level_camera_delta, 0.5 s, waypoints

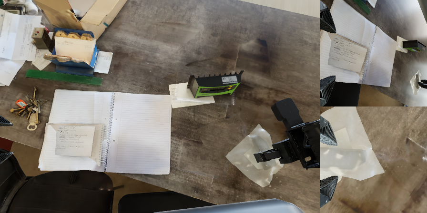R 348 738 115, -3 100 8, 95 0 33, 57. L -410 633 138, 74 65 20, 26 0 -97, 80. Camera 800, 0 94 35, 100 0 0

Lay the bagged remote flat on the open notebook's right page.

R305501542500527500460 L500500500500500500501
